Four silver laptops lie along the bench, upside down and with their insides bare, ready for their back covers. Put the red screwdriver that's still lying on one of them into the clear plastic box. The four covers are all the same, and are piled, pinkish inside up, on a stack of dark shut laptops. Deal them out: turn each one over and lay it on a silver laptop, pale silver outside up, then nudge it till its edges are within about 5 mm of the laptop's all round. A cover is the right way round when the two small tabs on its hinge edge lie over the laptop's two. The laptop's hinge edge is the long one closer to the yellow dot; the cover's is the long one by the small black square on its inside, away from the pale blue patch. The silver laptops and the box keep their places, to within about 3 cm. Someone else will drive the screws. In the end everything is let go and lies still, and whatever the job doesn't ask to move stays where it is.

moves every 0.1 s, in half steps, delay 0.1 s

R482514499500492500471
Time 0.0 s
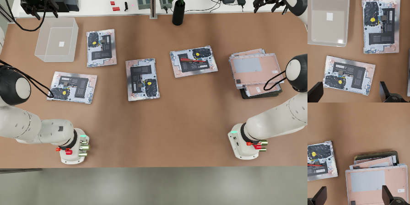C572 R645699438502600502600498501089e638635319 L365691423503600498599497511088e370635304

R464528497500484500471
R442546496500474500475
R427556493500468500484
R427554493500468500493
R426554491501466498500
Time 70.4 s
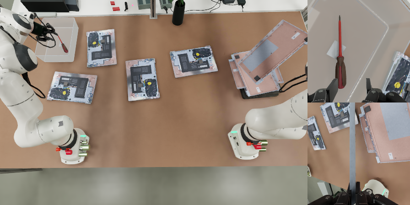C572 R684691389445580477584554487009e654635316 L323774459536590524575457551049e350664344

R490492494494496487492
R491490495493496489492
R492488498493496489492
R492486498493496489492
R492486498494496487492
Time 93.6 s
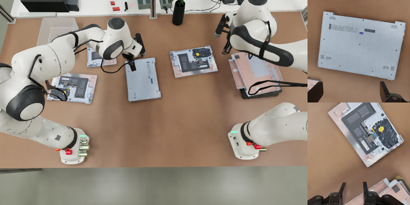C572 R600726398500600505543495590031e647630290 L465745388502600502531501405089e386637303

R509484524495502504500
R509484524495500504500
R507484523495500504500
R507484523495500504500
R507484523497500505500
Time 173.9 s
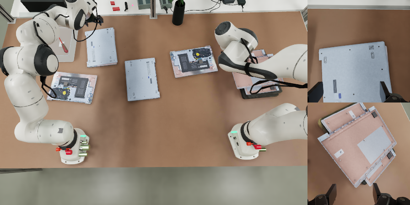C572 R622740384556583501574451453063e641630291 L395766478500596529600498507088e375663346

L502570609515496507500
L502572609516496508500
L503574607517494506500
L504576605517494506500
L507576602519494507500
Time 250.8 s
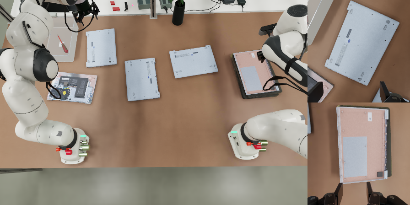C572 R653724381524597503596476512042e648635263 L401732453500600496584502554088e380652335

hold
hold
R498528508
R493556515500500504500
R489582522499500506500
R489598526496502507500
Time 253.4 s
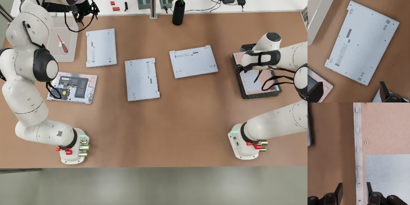C572 R646781392501600500599499512042e641632310 L401732453500600496584502554088e380652335

R500532516
R501530514
R499524513
R499524513
R499522513
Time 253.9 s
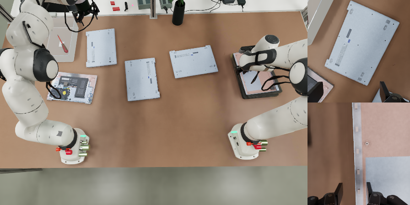C572 R647786393500600500599500512042e639634315 L401732453500600496584502554088e380652335

R498522515
R499518513
R496514514
R496510514
R496506514
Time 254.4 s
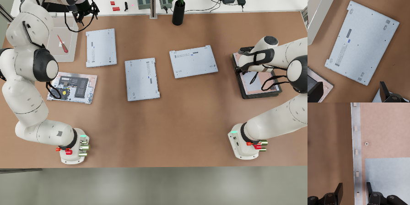C572 R647788393500600500599500512042e639635318 L401732453500600496584502554088e380652335

R496504514
R496504511
R496504511
R496506511
R496506511
R496506511
R496506511
R496506511
R498504511
R500504507
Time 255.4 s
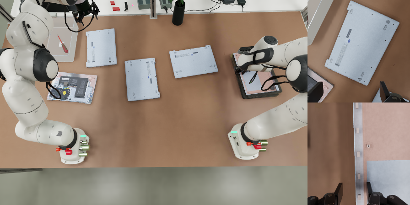C572 R646789394499600500599500513042e638635318 L401732453500600496584502554088e380652335

R505502503
R504500500
R504500500
R504500500
R505500499
R505500499
R504500498
R504500498
R504500498
R504500498
R504500498
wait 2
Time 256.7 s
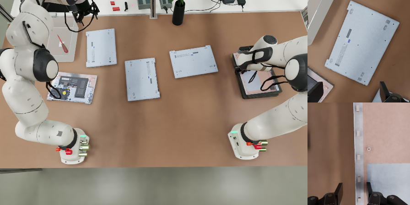C572 R646789394500600500599500513042e638635319 L401732453500600496584502554088e380652335

hold
hold
hold
R498500499500500500460
R498500499500500500460
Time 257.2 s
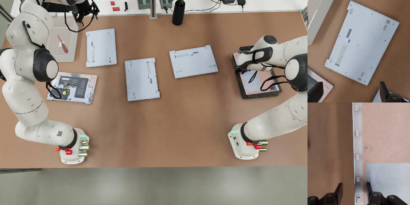C572 R647789394500600500599500513041e638635319 L401732453500600496584502554088e380652335

R498502499500500500461
R493504496498498499470
R491504495498498499480
R492504493497498501490
R495504492
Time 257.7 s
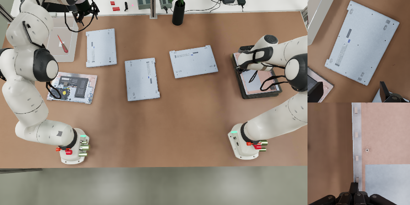C572 R647789395500600501599500513002e638635319 L401732453500600496584502554088e380652335

R495504492
R495504492
R495504492
R495504492
R495504492
R495504492
R495490492 L519498492500502496468
R495476492 L536494482502504489468
R497450493 L556492473502506485470
R496424495 L568488464502508480479
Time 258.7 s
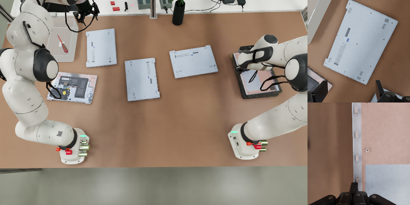C572 R647788395499600499599501514002e638635318 L403732453502600496585501553073e380652335

R497404501503506499499 L578484451504510477488
R499390509505512499499 L585478444505510475500
R504402509507514497499 L567480447505510480500
R499408513508526495499 L566478444505510480500
R492416516506538494499 L570480442506510478500
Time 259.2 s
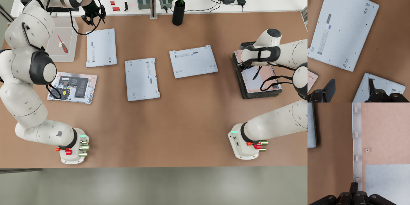C572 R644776394498600498599502511002e640632309 L418731447515599496587489549056e381649331

R491430518506538494499 L561484448505508480500
R475428530504542493499 L565484446506508478500
R463426538505544491499 L571482444507510476500
R466432538503540490499 L560484450507508481500
R456436546503540490499 L560484447507508481500
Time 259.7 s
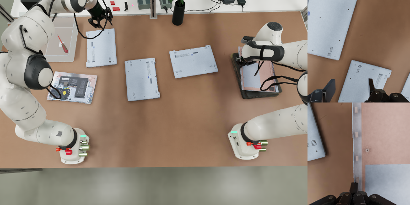C572 R638769397499600498599501490002e641631304 L431728441526596497587478544056e381645326

R450440549503540490499 L560482447507508481500
R446446551503542490499 L561482448507508481500
R440452557502542492499 L561484448507508481500
R435460561502542492499 L560484450509508482500
R432466567502542492499 L560484450510508480500
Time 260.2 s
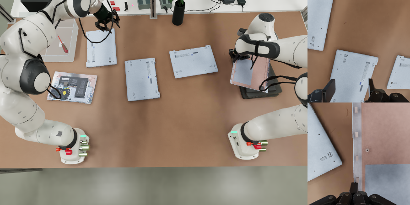C572 R626761403501600498595498469002e639631305 L443726435537593498586467539056e381643321

R450474556501534494499 L542488457507504485500
R447476557500532496499 L542488457507504485500
R443476559500534496499 L544486458509504485500
R433472565500538496499 L553484455510506483500
R445474556500532496499 L543486460508504486500
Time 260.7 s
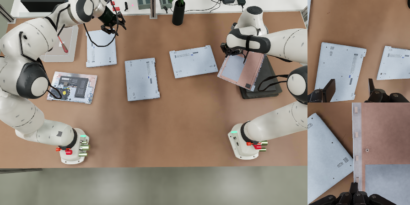C572 R614759411502600497588496452002e634633312 L453724430546589499583457535056e381641317

R442472558501532494499 L544486458508504486500
R441472560501534494499 L546486458508504486500
R432470567501538494499 L553486455509506485500
R447472557502530497499 L540488461508504486500
R445472560502532497499 L541488459508504486500
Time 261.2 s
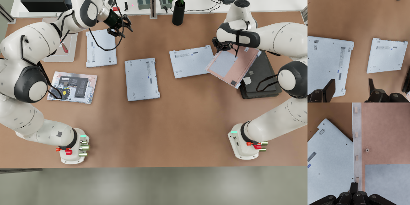C572 R601757418503600495579494439002e630636319 L464723424554584499580449531056e382640314

R444472562500534496499 L543488460509504485500
R434468568500538496499 L550486455509504485500
R446468559500532496499 L540488461508504486500
R442470561502534497499 L541488459510504487500
R441470563500536496499 L543488460510502487500
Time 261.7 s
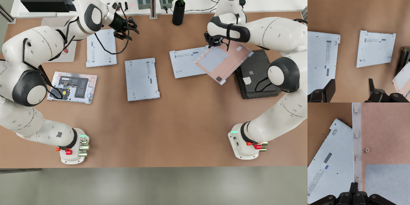C572 R587756426503600493567493427002e624640327 L474721419562578500576440526056e383639312

R434466568500540496499 L549486457509502485500
R448468560500534496499 L539490463509502489500
R444468562503536495499 L543488460510502487500
R442468566501540494499 L547486461511504486500
R440466564500542496499 L551486458510504483500
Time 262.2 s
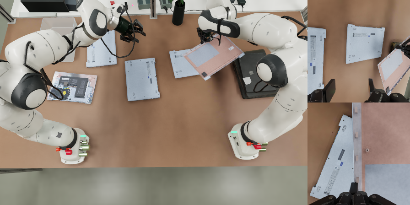C572 R576755433503600492555491417002e618646334 L483719414568573501571433522056e384638310

R436464569500548496499 L559486452511504481500
R437464570500550496499 L562486451513502482500
R450466563500546496499 L553488455512502484500
R463468557500544496499 L544490458513502487500
R477468549503542495499 L535490465511500490500
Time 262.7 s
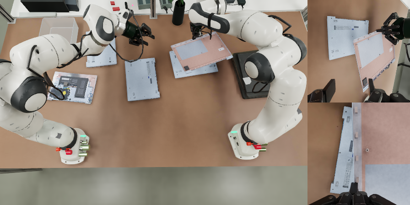C572 R562753440501599488532489406002e612654341 L498716407578563501562423516056e386638309

R486468543503540495499 L526492472510500492500
R495466536503532495499 L517492475507500492500
R502466532503528495499 L513494478507500492500
R507466527503524495499 L509496482506498494500
R511466525504522498499 L509498482507498497500
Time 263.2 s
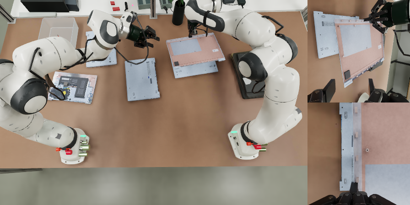C572 R558753443501599487518487403002e609658345 L503715404581558502557419513056e387638308

R512466523504522498499 L510498483507498497500
R513466522504522498499 L510498483507498497500
R513466522505520496499 L510498483507498497500
R514468520503518495499 L507502485
R514468520503514495499 L500502488
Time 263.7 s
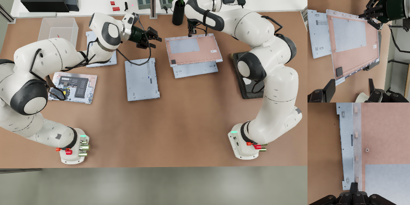C572 R557753444500599487512487402002e609659345 L506714402583556502556418511056e387638308

R514468520505514496499 L496504491
R515468521505512496499 L494504494
R516468519505512496499 L494504494
R516468519504510498499 L494504494
R516468519504510498499 L494504494
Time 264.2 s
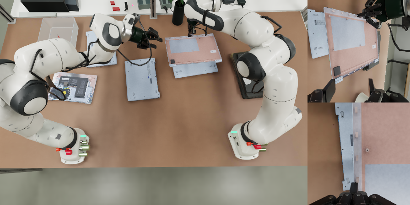C572 R557753444500599487511487401002e609659346 L507714402583556503555417511056e388638308

R515468518504510498499 L494504494
R516468519505510496499 L493502491
R516468519505510496499 L493500491
R516468519505510496499 L494496494
R516468519505510496499 L493494496
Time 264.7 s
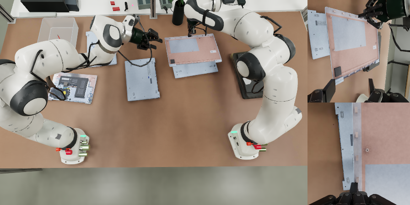C572 R557753444500599486511487401002e609660346 L507715401583556504555417510056e388638307

R516468519505510496499 L495494497
R514472515504508498499 L495494497
R511480509504506498499 L495496497
R508490502 L495496497
R505494499 L495496497
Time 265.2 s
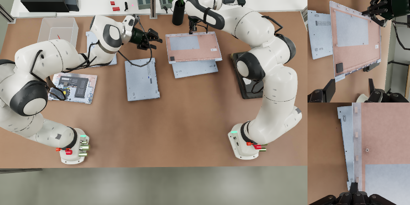C572 R559750447500599488507488401002e609660346 L507715401583556504555417510056e388638307

R505496496 L495494497
R505496496 L495494497
R507496497 L495494497
R507496497 L495496497
R507496497 L495496497
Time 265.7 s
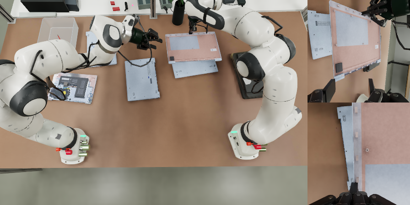C572 R558750447500599488506488401002e609660346 L506715401583556504556417510056e388638307

R507496497 L495498497
R507496497 L497498498
R505496496 L497498498
R505496496
R505498496
R503500495
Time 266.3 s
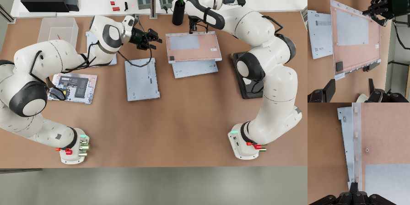C572 R559749447500599489506489401002e609659346 L506715401583556504556418510056e387638306

R502502497
hold
hold
hold
hold
